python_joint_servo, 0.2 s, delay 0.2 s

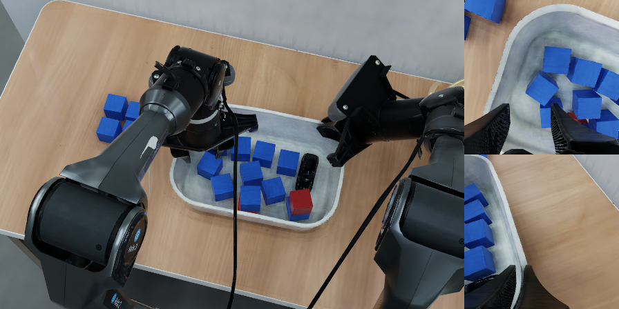R joints -10 111 -68 52 60 -105, 379 -51 68, 15 66 -73, 94 -33 -11, 10. L joints -9 90 -59 1 64 -33, 276 125 90, 2 0 -100, 43 -90 1, 40. Camera -115 -28 959, 41 11 -90, 26 -97 0
right.servo_j([-0.180, 1.942, -1.190, 0.900, 1.041, -1.833])
right.gripper.move(0.010)
left.servo_j([-0.156, 1.569, -1.032, 0.017, 1.119, -0.575])
left.gripper.move(0.040)

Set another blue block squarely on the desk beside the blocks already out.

right.gripper.move(0.005)
left.servo_j([-0.275, 1.588, -1.033, 0.018, 1.138, -0.772])
left.gripper.move(0.041)
